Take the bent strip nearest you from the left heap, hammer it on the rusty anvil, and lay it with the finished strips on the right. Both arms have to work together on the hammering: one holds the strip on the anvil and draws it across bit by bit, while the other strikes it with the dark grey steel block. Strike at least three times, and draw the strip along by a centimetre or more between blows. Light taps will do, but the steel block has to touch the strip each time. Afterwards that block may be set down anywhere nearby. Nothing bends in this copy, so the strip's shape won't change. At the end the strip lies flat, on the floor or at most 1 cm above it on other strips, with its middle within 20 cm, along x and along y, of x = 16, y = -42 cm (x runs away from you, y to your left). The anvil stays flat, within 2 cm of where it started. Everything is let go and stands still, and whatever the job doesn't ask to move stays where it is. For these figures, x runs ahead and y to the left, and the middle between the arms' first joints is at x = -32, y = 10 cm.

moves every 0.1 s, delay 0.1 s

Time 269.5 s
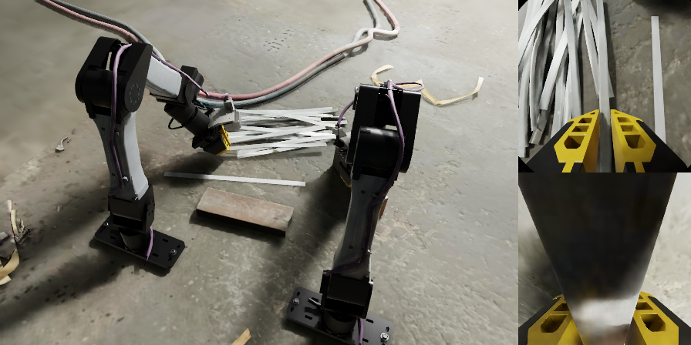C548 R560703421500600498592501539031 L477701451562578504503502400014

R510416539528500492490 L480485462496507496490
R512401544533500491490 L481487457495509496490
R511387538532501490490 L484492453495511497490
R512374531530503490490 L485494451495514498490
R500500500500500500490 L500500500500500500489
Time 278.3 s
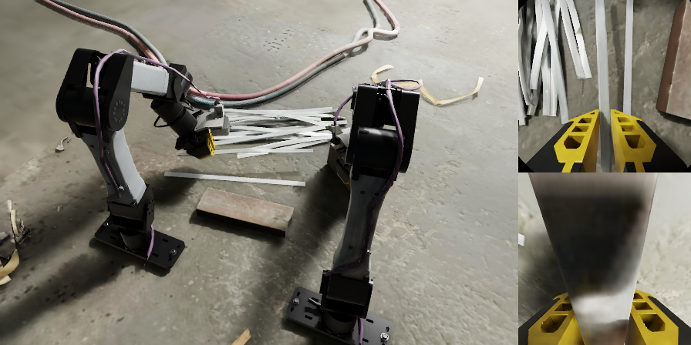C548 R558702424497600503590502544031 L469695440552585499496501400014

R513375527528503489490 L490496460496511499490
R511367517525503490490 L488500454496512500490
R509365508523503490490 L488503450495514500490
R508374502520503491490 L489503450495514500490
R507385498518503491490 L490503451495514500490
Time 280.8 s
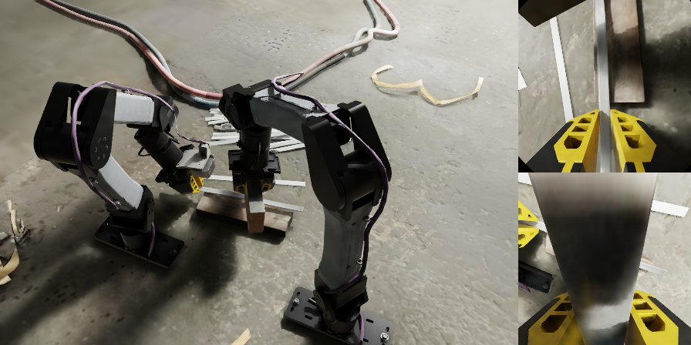C548 R497687399494600499599506510031 L463702415551585486470503405014

R500502517508507499490 L495507489496501504490
R504509511504506496490 L496504493497501503490
R506510504502506494490 L497502496
R508512498501505494490 L498501496
R508512498501505494490 L498501496
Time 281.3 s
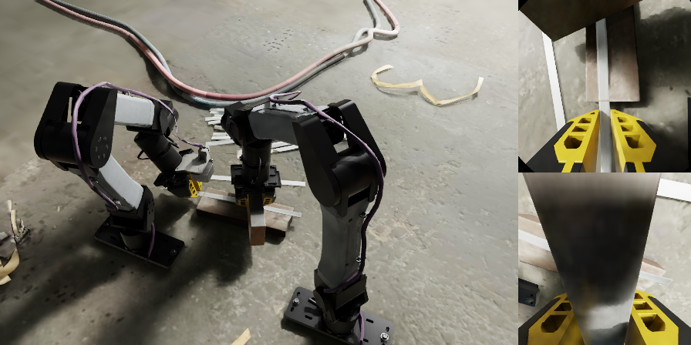C548 R497695398495600498600505509031 L462703413549586485470500405014

R508511499501505493490 L498501496
R508510499499505493490 L498501496
R508510499499505493490 L498501496
R508510499499505493490 L498501496
R508510499499505493490 L498501496
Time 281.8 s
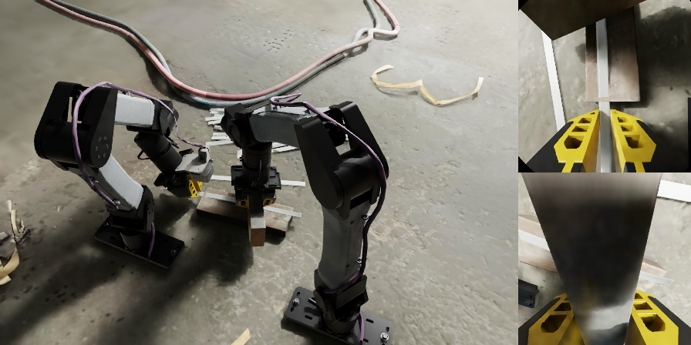C548 R497695398496600499600504509031 L462703413549586485470500405014

R508510499499505494490 L498500497
R507509499498504495490 L498500497
R507509499498504495490 L498500497
R508509499498504495490 L498501497
R507509499498503495490 L498500497
R507509499498503495490 L498500497
R508509499498503495490 L499500497
R502487513504503499490 L499502497
R497464527510503503490 L499503497
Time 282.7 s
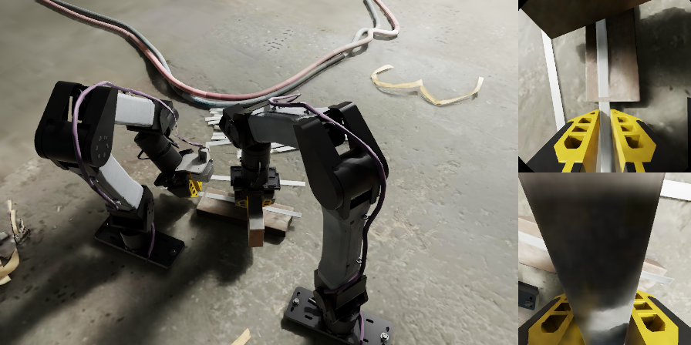C548 R497695398496600500600504507031 L462703413549586485470500405014

R494445529514503505490 L498503497
R492425532518503508490 L497503497
R494411529520503508490 L493504499
R495398525520502509490 L489505500
R494419524519501509490 L488505504499499499490
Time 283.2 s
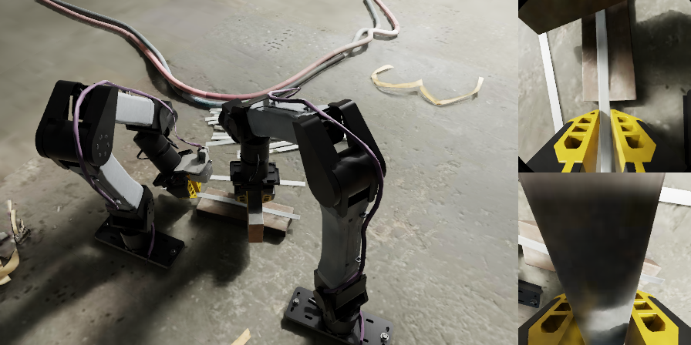C548 R497690400498600499600502505031 L461703412549585481468498405014

R493446522518501509490 L488505507
R496473516514501506490 L492505509503499500490
R499490511510500504490 L495504510505500501490
R503499503504500500490 L498504512506499501490
R505504500500500498490 L499504512506499501490
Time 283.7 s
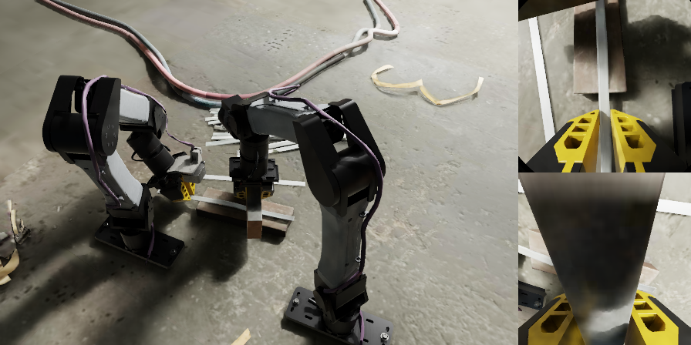C548 R497693401498600500600502505031 L458703411550584478467494406014

R504503502501500498490 L499504512505498501490
R506514499499500497490 L499504512505497501490
R506513499 L499504512505497501490
R506513499 L499504512505498501490
R500488509505500501490 L499504512505498501490
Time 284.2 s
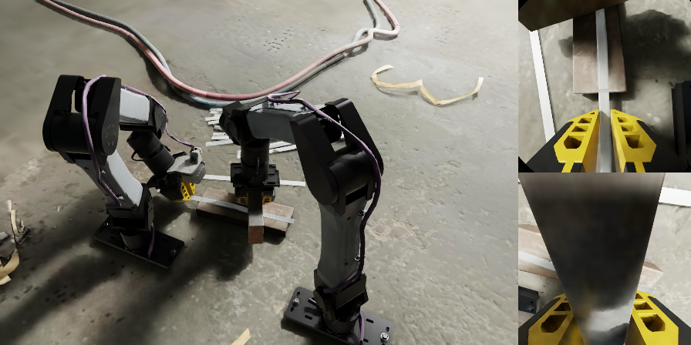C548 R497695400498600499600502505031 L458704411550584477467494406014

R494463518512500505490 L499503512505498501490
R492444521515500507490 L498503511504498501490
R490425524519500510490 L498503510504498501490
R492410521519500510490 L493504512504498501490
R494396519519500510490 L489504513503498501490
R492414521519500510490 L488505513503499501490
R492440522519500510490 L487504514504502502490
R495467517516500508490 L489504513506504503490
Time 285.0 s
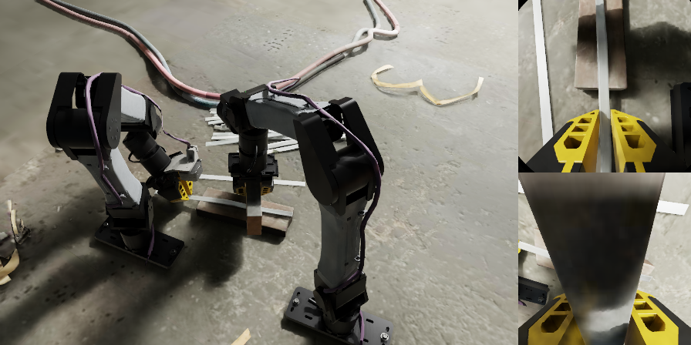C548 R496688402497600501600503505031 L456704411553582477472491404014

R498485512512500505490 L491503512507504504490
R504496504505500501490 L494503512507504504490
R506501499500500498490 L494503511506503504490
R505503500500500498490 L494504510506503504490
R507514497498500497490 L494504511506503504490
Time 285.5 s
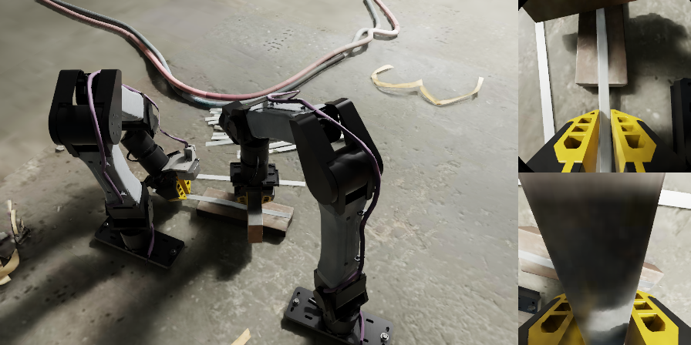C548 R497695400498600499600502505031 L456704412553582477471492405014

R507513497498500497490 L495503511506503504490
R507512497498500497490 L495503510506502504490
R501488507505500500490 L495503510506502504490
R496463516511500504490 L495503510506502504490
R494444519514500507490 L494503511506502504490
R492425522518500509490 L493503511505502504490
R494410519518500509490 L489503512505502504490
R495395518519500509490 L485504513504502504490
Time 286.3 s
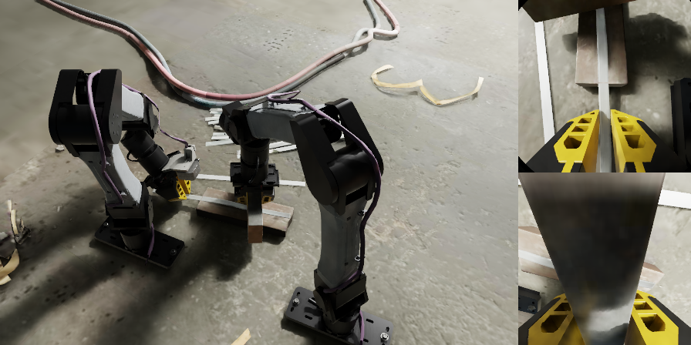C548 R497694400498600499600502505031 L455704412553582477470492405014

R493414520519500509490 L483505513503502504490
R492440522520500510490 L484505512502503504490
R495467518516500508490 L488504510503503504490
R498485512512500505490 L491503508503503504490
R503494504506500501490 L493503507504502503490
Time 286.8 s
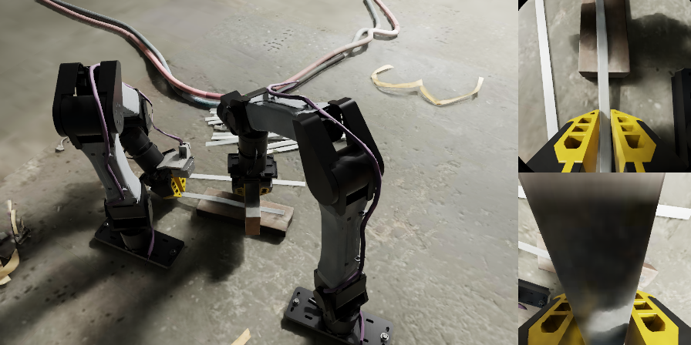C548 R496692402497600501600503505031 L452704414552582476470491405014

R506501499500500498490 L494503506503502503490
R505499501501500498490 L495503506503501503490
R506509498499500497490 L496502505503501503490
R506508498499500497490 L496502505504501503490
R506508498499500497490 L496502505504501503490
R506507498499500497490 L496502505503501503490
R506507498499500497490 L496502505503501503490
R506507498499500497490 L496502505503501503490
R506507498499500497490 L496502505503501503490
R506507498499500497490 L496502505503501503490
R506507498499500497490 L496502505504501503490
R506507498499500497490 L496502505503501503490
R506507498499500497490 L496502505503501503490
R506507498499500497490 L496502505503501503490
R506507498499500497490 L496502505503501503490
R506507498499500497490 L496502505503501503490
R500483508506500501490 L496502505503501503490
R494459518512500505490 L496502505503501503490
R493440520516500507490 L496502505503501503490
R492421523519500509490 L496502505503501503490
R497405519519501509490 L496502505503501503490
R502390516519502509490 L496502505503501503490
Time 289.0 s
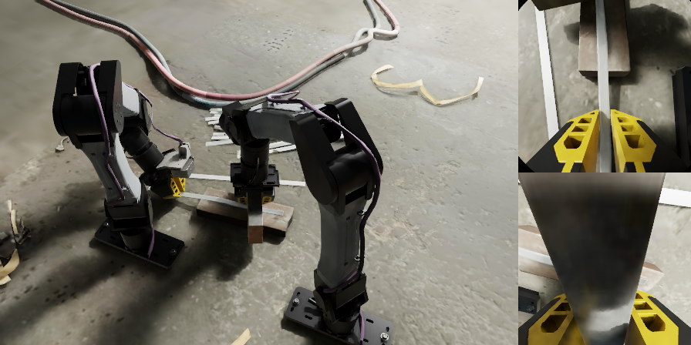C548 R497694400498600498600502505031 L452705414552582476470491405014

R518396514520506509490 L496497506503501503490
R534409510520509508490 L496493508504500504490
R562423501519514506490 L499486512504498504490
R584435492516518502490 L505479514504496502490
R600446480514520499490 L515471518502493499490
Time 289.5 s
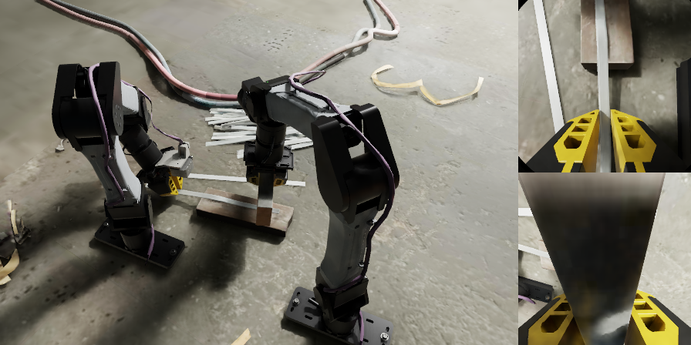C548 R507682403494600504599506492031 L449704417546586480469494405014

R605452473512520496490 L524467518500490496490
R601454467512519494490 L539466518499486493490
R596455465513517493490 L552466515498484491490
R590462463514514492490 L570467512497483489490
R588470461512513490490 L581468512496481488490
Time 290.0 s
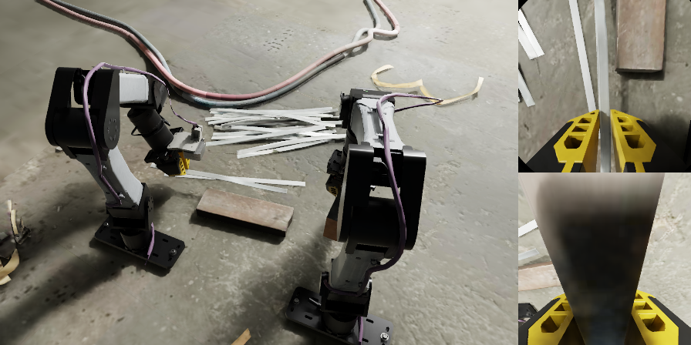C548 R550681390499600502588501453031 L456697427539592491476501403014

R581477459510510489490 L591472508495481487490
R575480460508508488490 L596475505494482488490
R565479467508504487490 L605479500492483488490
R561478474508503486490 L612482497491485489490
R550483487507499486490 L618483491492486489490
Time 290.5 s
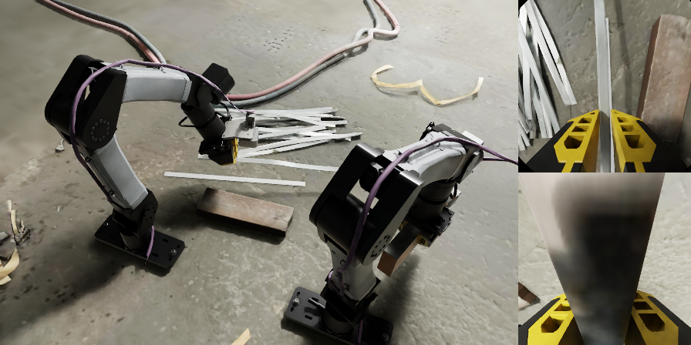C548 R580686368502600501570500429031 L492692431540592500490505401014

R542489497507497486490 L621483487492487490490
R532495506507495487490 L618484480492488490490
R525497511507495488490 L612486476492490491490
R520497511506496490490 L604491469491491492490
R519497511505497491490 L600495463491493494490
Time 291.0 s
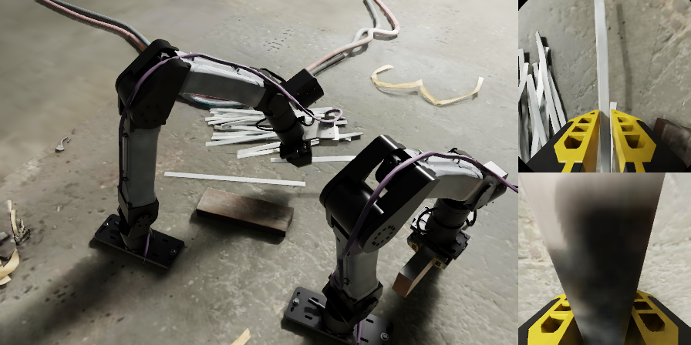C548 R585697364501600500571500429031 L536691428543590508502508400014

R513496506503497494490 L596502458490494495490
R507497502501497496490 L592508454490495497490
R504496500501497498490 L579514455489496498490
R499501498499497500490 L568517458489498500490
R500504498 L551519464489499501490
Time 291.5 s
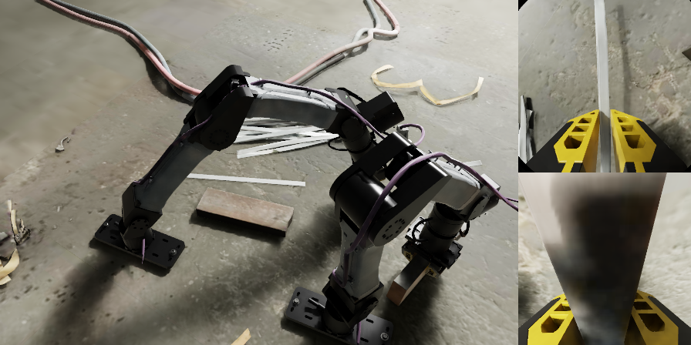C548 R584703364498600499571501429031 L574695418547588512509508401014

R500506498 L542519468490501501490
R500505498 L527520470490502502490
R500504498 L520521471490503502490
R500501498499497500531 L509520472490504502490
R500498498499497500531 L504518474490504502490
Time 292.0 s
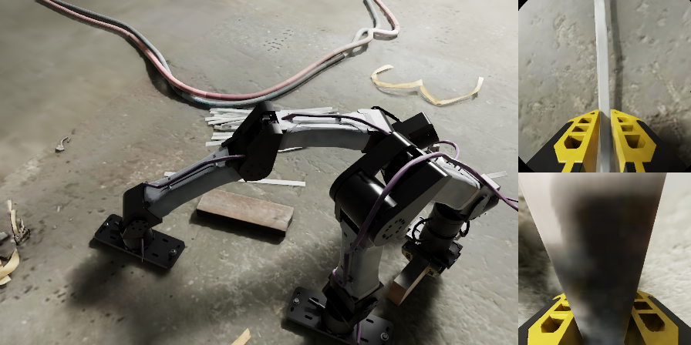C548 R584703364499600499571501429033 L588704415546588513513508401014

R500497497499497500527 L501515475490505501490
R496496495498498501500 L502515476490505500490
R495496495498498502500 L502513476491505500523
R495496495498498502500 L504508476491505499523
R495496495498498502500 L506503476491505497519
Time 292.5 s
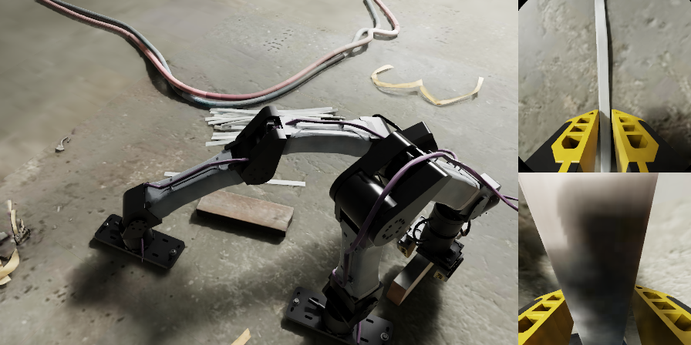C548 R585703364500600501571500430060 L587708415544589513514508401035

R495496495498498502500 L505503476491506498500
R495496495498498502500 L503504475490506499500
R495496495498498502500 L502502475490506500500
R496489496 L501502476491506500500
R498482497 L501502480492505500500
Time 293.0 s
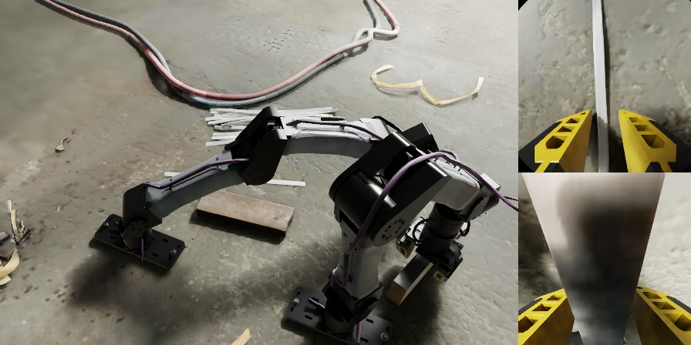C548 R584702364499600500572501431060 L588708413546588511512506401036

R501466498 L498495485493504500500
R501454499 L495488490494503501500
R499447498 L488471492496502501500
R495446495 L481453493497501501500
R491458493497500504500 L474439494
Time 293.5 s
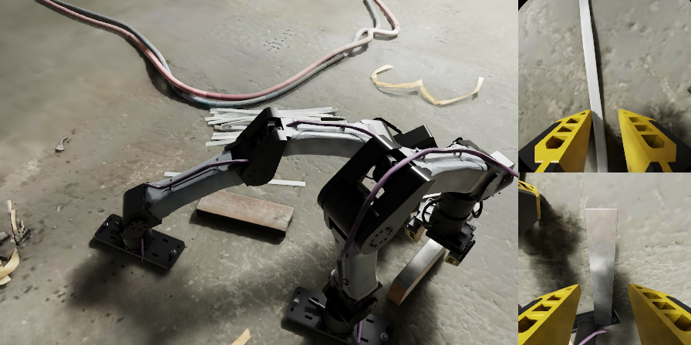C548 R587687365503600502573499431060 L586708410544590506510502401036

R490469492497500505500 L475427495498501497500
R490485492496500505500 L484441497499501495500
R493493494497501504500 L491462499499501496500
R496498496498501502500 L495484501
R499499497 L496496501
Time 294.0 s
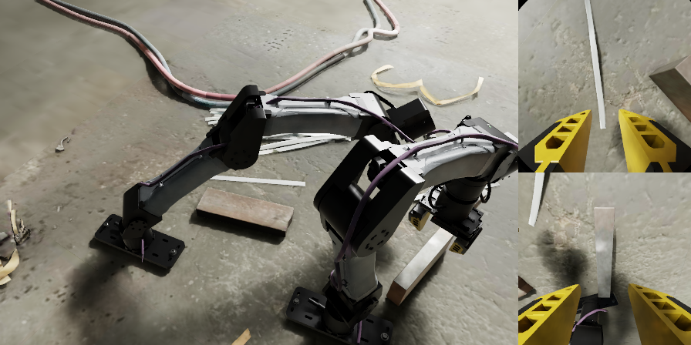C548 R584677364499600500573501432060 L580690408546589505510501400036

R501499499 L497495501
R501499499 L498494502
R501499499 L498493501
R501499499 L499493501
R501499500 L500493501
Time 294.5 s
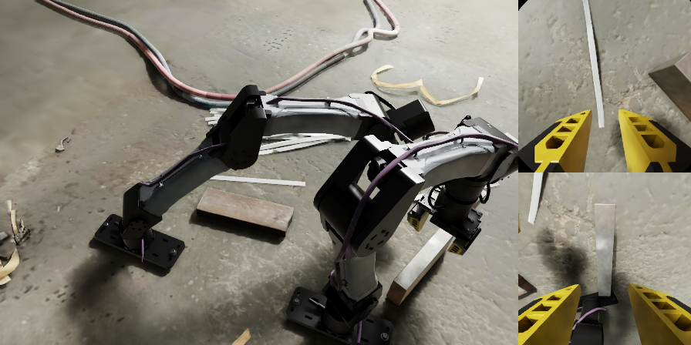C548 R584677364499600500573501432060 L579691407545589504509500400036

R501499500 L500493501
L501493502
L501493502
L501494502
L501496502
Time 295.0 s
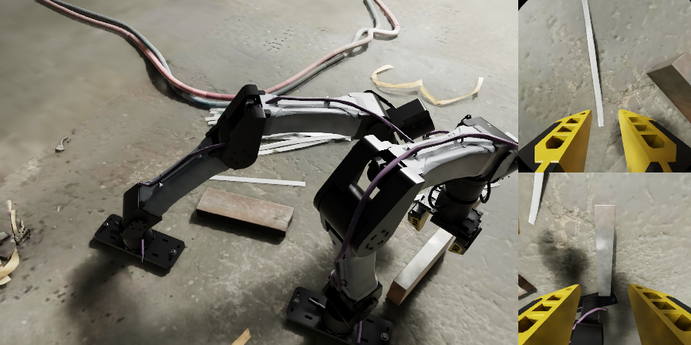C548 R584677364499600500573501432060 L579690407545589503509499400036

L500498501
L500499501
hold
hold
hold
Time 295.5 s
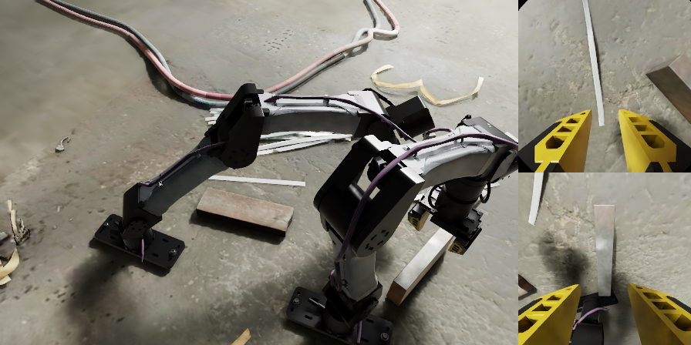C548 R584677364499600500573501431060 L579689407546589504509500400036

L500502501
hold
hold
hold
hold
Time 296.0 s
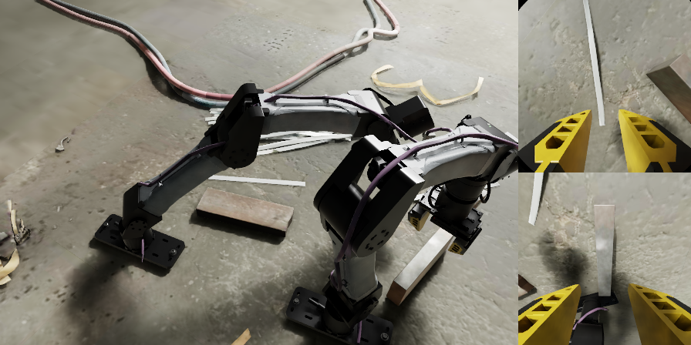C548 R584677364499600500573501431060 L579689408546589504509500400036

hold
hold
hold
hold
hold
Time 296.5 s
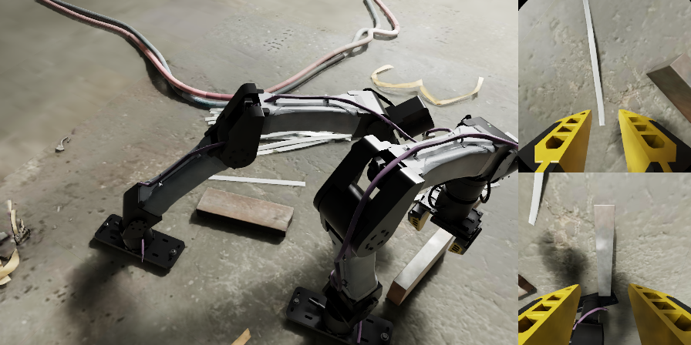C548 R584677364499600500573501431060 L579689408546589504509500400036

hold
hold
hold
hold
hold
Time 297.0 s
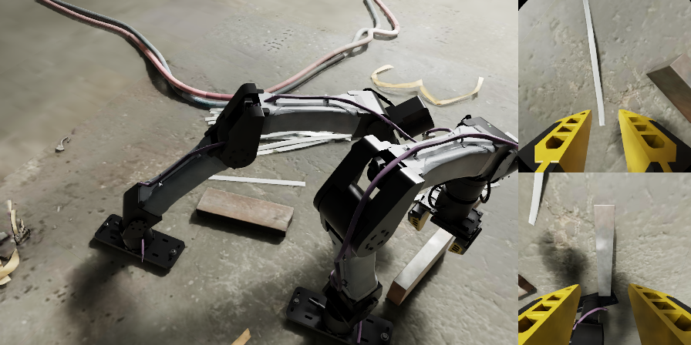C548 R584677364499600500573501431060 L579689408546589504509500400036

done
